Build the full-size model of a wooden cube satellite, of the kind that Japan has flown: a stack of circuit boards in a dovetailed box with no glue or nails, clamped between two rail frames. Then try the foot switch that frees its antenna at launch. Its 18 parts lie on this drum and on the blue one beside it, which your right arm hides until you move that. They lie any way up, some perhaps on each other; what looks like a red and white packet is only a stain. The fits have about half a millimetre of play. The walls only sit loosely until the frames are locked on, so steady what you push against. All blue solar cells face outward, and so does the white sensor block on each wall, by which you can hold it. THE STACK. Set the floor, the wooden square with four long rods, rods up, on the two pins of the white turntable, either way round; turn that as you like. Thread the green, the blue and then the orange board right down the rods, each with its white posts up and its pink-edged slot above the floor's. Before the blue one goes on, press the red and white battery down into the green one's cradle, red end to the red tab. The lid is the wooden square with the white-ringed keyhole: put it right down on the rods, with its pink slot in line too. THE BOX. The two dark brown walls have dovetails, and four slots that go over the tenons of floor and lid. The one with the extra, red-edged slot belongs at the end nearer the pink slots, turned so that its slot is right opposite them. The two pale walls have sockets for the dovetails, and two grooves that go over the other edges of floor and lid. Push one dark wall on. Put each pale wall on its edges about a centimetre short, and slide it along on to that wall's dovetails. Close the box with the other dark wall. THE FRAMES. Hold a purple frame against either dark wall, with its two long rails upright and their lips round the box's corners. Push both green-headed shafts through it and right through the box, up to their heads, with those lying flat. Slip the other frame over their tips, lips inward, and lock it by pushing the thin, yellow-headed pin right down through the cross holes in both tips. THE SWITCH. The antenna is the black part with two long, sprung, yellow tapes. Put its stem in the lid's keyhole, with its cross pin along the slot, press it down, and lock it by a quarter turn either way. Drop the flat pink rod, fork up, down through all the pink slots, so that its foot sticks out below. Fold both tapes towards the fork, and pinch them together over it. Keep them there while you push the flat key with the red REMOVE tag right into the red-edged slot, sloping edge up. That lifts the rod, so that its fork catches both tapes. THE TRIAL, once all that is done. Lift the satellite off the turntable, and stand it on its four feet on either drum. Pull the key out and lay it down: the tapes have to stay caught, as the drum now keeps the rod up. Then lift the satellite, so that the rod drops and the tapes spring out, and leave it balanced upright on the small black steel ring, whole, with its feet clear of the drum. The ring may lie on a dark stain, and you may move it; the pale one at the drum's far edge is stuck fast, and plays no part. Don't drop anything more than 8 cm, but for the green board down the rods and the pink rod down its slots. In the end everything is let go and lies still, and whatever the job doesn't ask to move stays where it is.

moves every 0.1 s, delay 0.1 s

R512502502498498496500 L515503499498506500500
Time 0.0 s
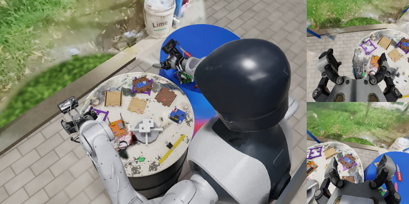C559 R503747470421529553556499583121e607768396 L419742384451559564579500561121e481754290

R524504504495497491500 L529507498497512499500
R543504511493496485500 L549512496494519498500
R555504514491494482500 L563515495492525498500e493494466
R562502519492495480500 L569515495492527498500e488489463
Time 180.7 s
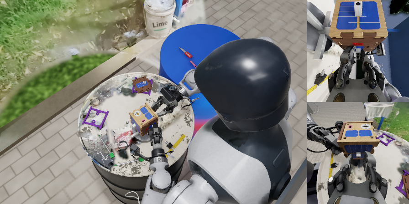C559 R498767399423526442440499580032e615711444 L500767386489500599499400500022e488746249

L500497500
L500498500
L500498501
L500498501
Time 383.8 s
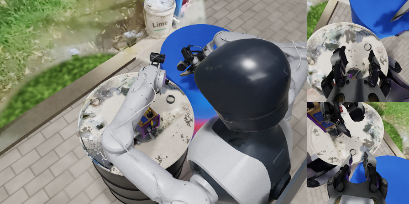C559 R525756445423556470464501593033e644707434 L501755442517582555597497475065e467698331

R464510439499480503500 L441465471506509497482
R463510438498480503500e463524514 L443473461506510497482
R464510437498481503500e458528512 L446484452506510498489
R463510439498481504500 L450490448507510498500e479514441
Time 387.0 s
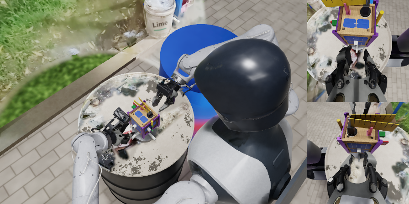C559 R501763403441548436426500568033e608694445 L474763377556562556571499430034e455709266

R502498511
R502498511
R502499508
R502502505
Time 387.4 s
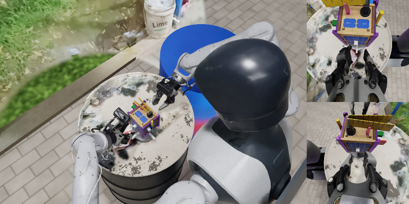C559 R501762405440549437427499568033e606690445 L474763377556562556571499430034e455709266

R501502503
R501501502
hold
hold
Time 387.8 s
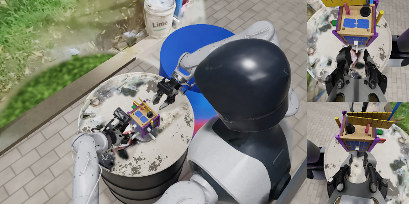C559 R501763406440549437427499569033e606689445 L474763377556562556571499430034e455709266

hold
hold
R496505493500503500500 L502506508500504500500
R492511486500507500500 L504512517500509500500
R492513482499504499500 L509513518500506500500
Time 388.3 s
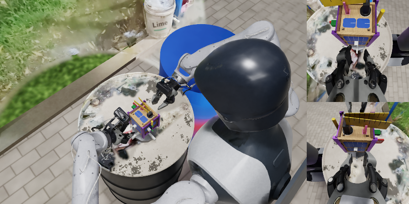C559 R499763405436549440431497572033e605689445 L474765379558562553568499426034e454710269

R492512484 L511512514
R494507492500499499466 L507508506500500500467
R499503496500500499466 L503503502500500499467e499496503
R500501499500500500480 L500500501500500500480e498494502
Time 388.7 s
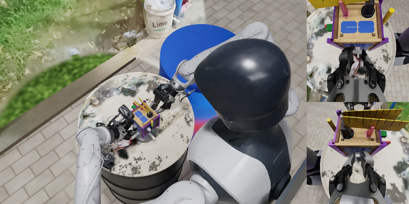C559 R497767401436549441432499574012e602690445 L477769383560561551565499424012e454713275

R501501499500500500488 L500500501499500501489
R501501500499500500489 L500500501500500500489
R500501500499500500488 L500500501500500500489
hold
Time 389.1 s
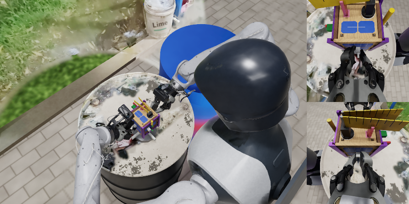C559 R497767401436549441432499573012e602691445 L477769383560562551565499424012e453711275

hold
hold
hold
R501498500 L500497500
R501495500 L500495500
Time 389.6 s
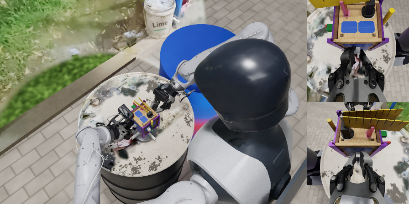C559 R497767401436549441432499574012e602690445 L477769383560562551565499424012e453711275

R500488500 L500488500
R499481500 L500481500
R505478503500498501490 L507478502501498500490
R512478506500496501490 L514479504501497500490e498484494
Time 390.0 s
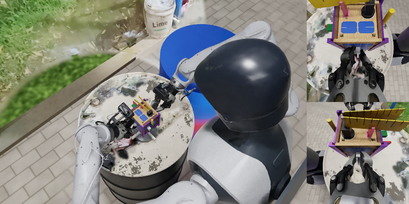C559 R498762401437549440431500573012e605689445 L478764384559562551567498425012e453709275

R521486510500495501490 L525487506501495500490e499488495
R526493513500493501490 L532493507501493501490
R519497508499495500490 L524497503501496500490
R518497509500496500490 L524497504501496499490
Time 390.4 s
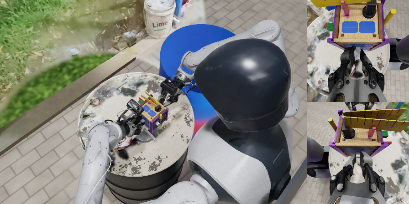C559 R507759405442550435426500567012e612688444 L488761386555562556572499431012e453706273

R524497512500494501490 L531498507500494499490
R519497509499496501490 L525497504500497500490
R518497509499496501490 L525497504501496500490
R524497512500494501490 L531498507501494500490
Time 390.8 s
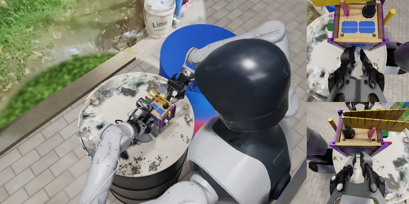C559 R515759408447550431420499561012e617688444 L498761389549562561578499437012e453707274

R518498509500496500490e508495498 L526498504501497499490
R518497509499496500490e506493498 L526498504501496499490
R524497512500493500490 L532498507500494500490
R518497509500496500490 L526498504500497500490
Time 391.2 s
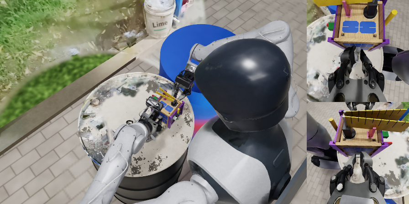C559 R525759412454550427415500553012e621688443 L510761391544562565583499444012e453710277

R517498509500496501490 L525499505501497499490e502513511
R523499511500494501490e504494498 L532500507501494500490e503518517
R516499509498497500490e498488498 L525499504501496499490
R506506505499497500490 L515507501501498499490
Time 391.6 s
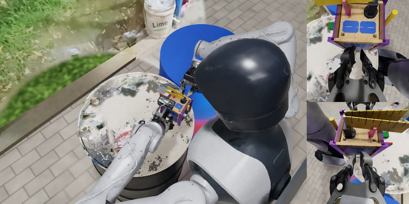C559 R533760416459549424412500548012e622688443 L520761393540562567587499450012e453715283

R502515504501495501490 L510516502501496500490
R501521502500495500490 L509522499500496500490
R498521501499496500490e470496504 L506522498500497499490
R497522500499497500490e465494503 L504522498500497499490
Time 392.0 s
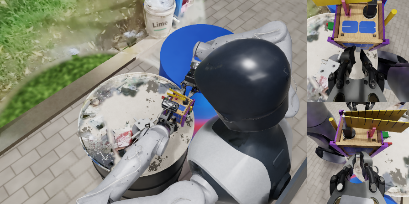C559 R534766417462550422410499543012e617689444 L522768394536562570589499455012e454719285

R498523500500496499490 L504523498500497500490
R498523500500495499490 L504523498500497500490
R498521500500496500490 L503521499500497499490
R498513500e479501500 L502513499
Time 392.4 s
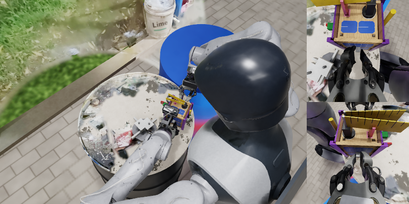C559 R533776417467550420407499537012e606689445 L523777393532562572591499459012e456723285

R498510500499498500490e479498499 L502510499500498500490
R498509501 L502510500
R498510500500498500490 L502510500501498500490e505510498
R499508500 L501508500e504509497
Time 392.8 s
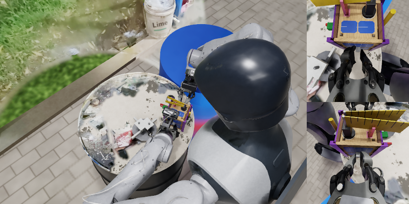C559 R533781418469550419406499535012e599690445 L523782393530562572593499462012e457726285

R498505500 L501506500
R498505500500499500490e486499498 L500505500500499500490
R498505500e484500498 L501505500
R499506500500498500490 L502506500501499499490
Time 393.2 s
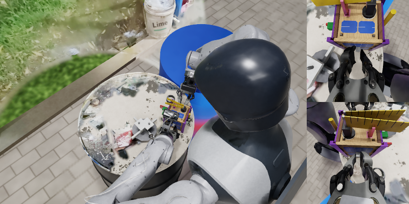C559 R533784417471550418406500533012e595692444 L523786393529562573593499464012e458728285

R498504501 L501504501
hold
hold
R499498500
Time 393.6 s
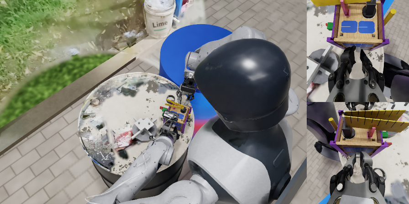C559 R533785418472550418405500533012e593693444 L523787393529562573594499465012e459729285

R499498500 L500498501
R499498500
R499498500
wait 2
R499500500 L501500500
R499502500 L501502500
R500503499 L501503500
R500504499 L501504499
R500504499 L501504499
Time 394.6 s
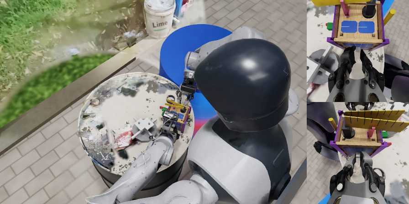C559 R532785418471549418405499533012e593693444 L523787393529561574594499465012e459729285

R500505499 L501504500
R500505499 L501505500
R500505499e493500499 L501505500
R500500500 L500500500
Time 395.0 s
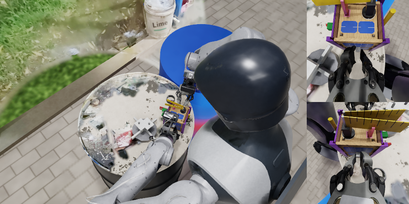C559 R532786418471549418406499533012e592694444 L523788393529561574594499465012e459730285

R500500500500500500490
hold
hold
hold
L501501500
R501502499 L501502500
R501502499
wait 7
R500502499
R500502499 L500502499
R500502499 L500502499
R500502499 L500502500
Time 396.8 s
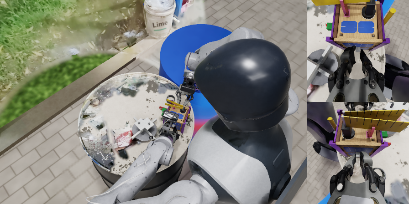C559 R532787418470549418406499533012e592694444 L523788393529561574593499464012e459730285

L500502500
L500502499
L500502499
L500502499
L500502499
L500502499
R501502499500500500514 L500502499
R501502499500500500513 L500502499
R501502500500500499510 L500502499
R501501500 L500502499
hold
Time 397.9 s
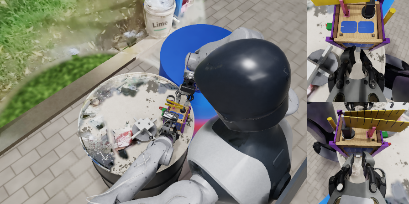C559 R532787418470548418406499534023e591694444 L523788393529561574593499464012e459730285

hold
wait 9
R503495508
R506491516
R485484528507504505500
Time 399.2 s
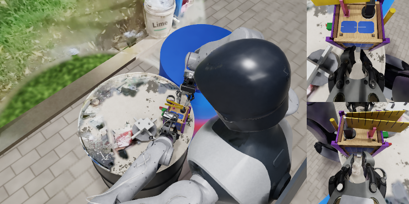C559 R533785420471548417405500533024e592692444 L523788394529561574593499464012e459730285

R464479533512508508500
R444475531515511511500
R436479528517513512500
R434479526517514510500
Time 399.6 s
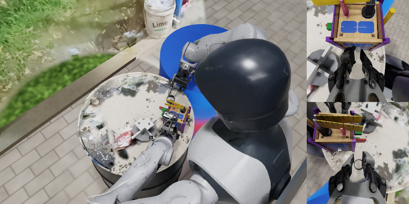C559 R513778433452559435413480545024e592687443 L523788394529561574593499464012e459730285

R435480527516516508500
R436479531515520507500
R439479533513522505500
R447481536511526501500
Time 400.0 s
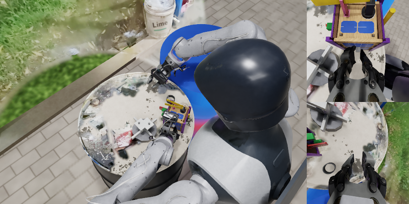C559 R490772444434565462429463560024e588683441 L523788394529561574593499464012e459730285

R452482539510530498500
R466487532507531494500
R477491526504531492500
R492499515500530489500
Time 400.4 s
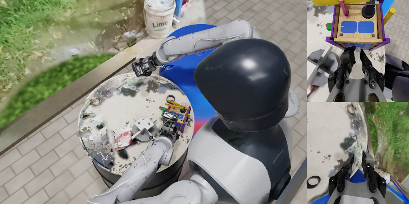C559 R473767461432573507463458583024e580679437 L523788394529561574593499464012e459730285

R502504508498529486500
R513509494495527484500
R519511484492526483500
R527513470489524480500
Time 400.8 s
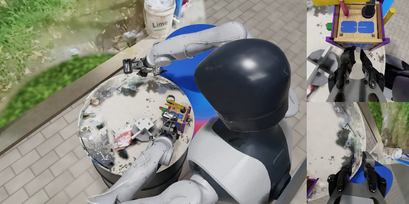C559 R479771460460588524493471595024e572677432 L523788394529561574593499464012e459730285

R531513461488523479500
R533513450486520479500
R534511445485519479500
R533509441484517479500
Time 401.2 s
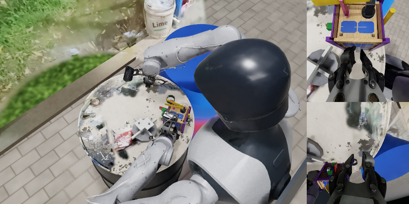C559 R494776441498599512519489598024e565677428 L523788394529561574593499464012e459730285

R531507438484515479500
R524505450487511484500
R517504463491507489500
R509503483495504494500
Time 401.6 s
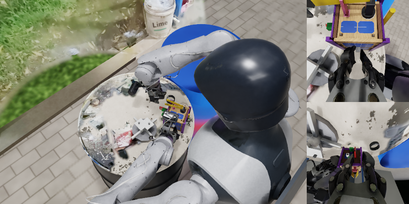C559 R505778420522597491534501594024e561680425 L523788394529561574593499464012e459730285

R502502495
hold
hold
hold
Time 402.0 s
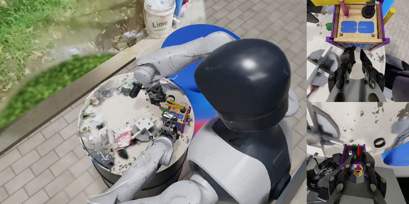C559 R505778419524597489535502594024e560681425 L523788394529561574593499464011e459730285

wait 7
R503508500
R505515499501501500500
R507518499
R507516499
R506515500
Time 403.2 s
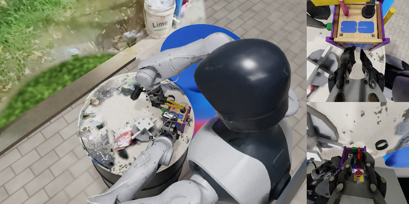C559 R507784418523597490536501593024e560683426 L523788394529561574593499464012e459730285

R505514500
R503509500500500499476e497500497
R502504500500500499476e497498497
R500500502501500500488
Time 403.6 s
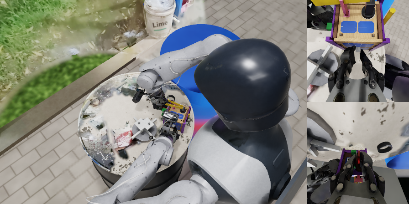C559 R508788418524596489536501593005e559685426 L523788393529561574593499464012e459730285

hold
hold
hold
hold
hold
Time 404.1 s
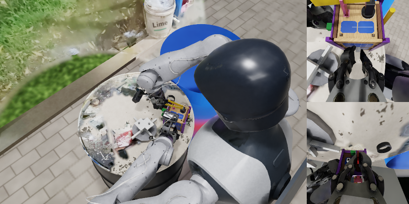C559 R508788418524597489536501593005e558685425 L523788393529561574593499464012e459730285

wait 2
R493500503
R486500506
R481500507
R482500507
R483501507
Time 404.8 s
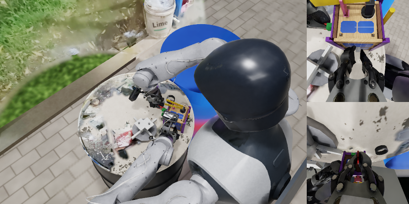C559 R503787420524596489536501593005e556687423 L523788394529561574593499464012e459730285

R483502506
R483504506
R483504506e485514485
R489513503493499503496e492518493
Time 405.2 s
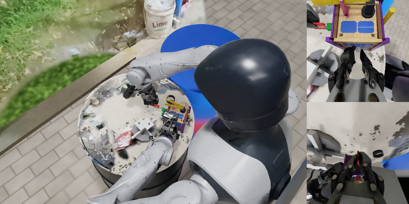C559 R495787423524597489537502593005e551694419 L523788394529561574593499464012e459730285

R494520501488499505496
R499525503486501505496
R498525501485501506496
R500517500491501503496
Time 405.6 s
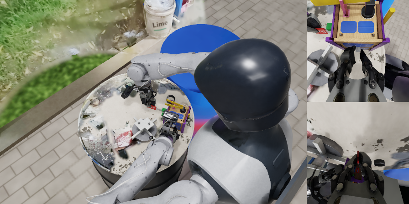C559 R492795424515594471534523591005e550702419 L523788394529561574593499464012e459730285

R502508500497501500496
R500502499
R500502498
R500502497
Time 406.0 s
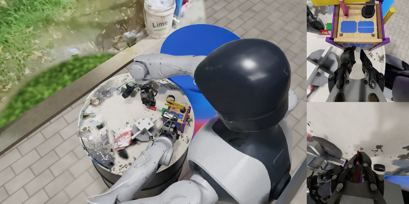C559 R493796425515594468535525590005e551706419 L523788394529561574593499464012e459730285

R501502497
R501501498
hold
hold
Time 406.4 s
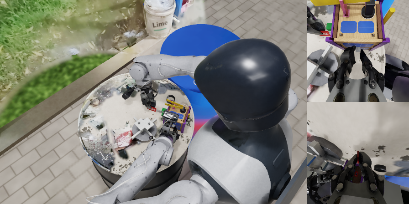C559 R493797423515593468535525590005e551707419 L523788394529561574593499464012e459730285

hold
R500501501
R500502501
R500504500
R500505499
R500504499
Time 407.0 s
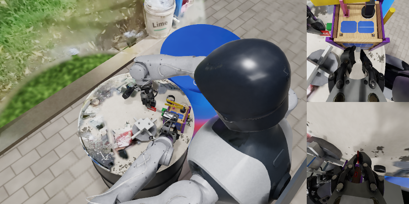C559 R493797424515594468535526590005e551707419 L523788394529561574593499464012e459730285

R500500500
hold
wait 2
R500500500500500500524 L500501500500500500515
R500500500500500500524 L500501500500500500515
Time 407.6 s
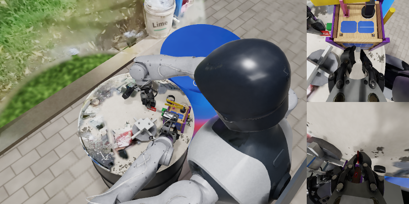C559 R493797424515594468535526590010e550708418 L523789393529561574593499464013e459730285

R500500500500500500517 L500501500500500500512
L499497502
L499497502
L499497502
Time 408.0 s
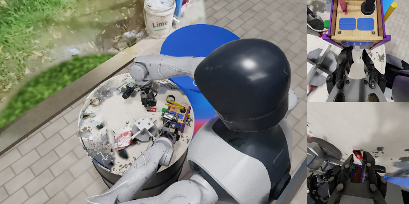C559 R493797424515594468535526590027e550708418 L523790393529561573593499464025e459730285

L500497502
L500498501
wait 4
R500493500
R500485500
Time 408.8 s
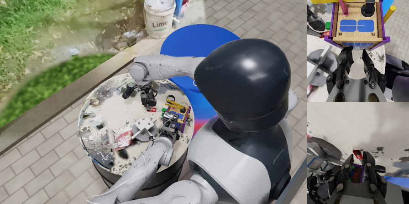C559 R493797424515593468534526590027e552704420 L523789393529561574593499464025e459730285

R502472508505498504500
R504464515509495508500
R510467529516491514500
R513476539522488519500
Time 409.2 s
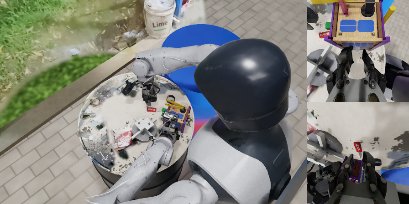C559 R493787430504598482524516596027e559689426 L523789393529561574593499464025e459730285

R520481535521484520500
R522483529519481520500
R525488522515478520500
R525490517512476520500
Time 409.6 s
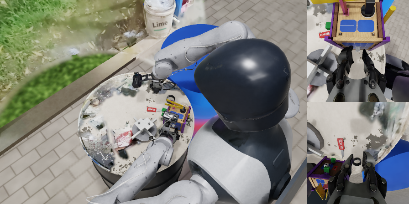C559 R500781442474596508494490599027e578672433 L523789393529561574593499464025e459730285

R527493512508475519500
R528495508505474518500
R530497505500473516500
R531499502496472514500
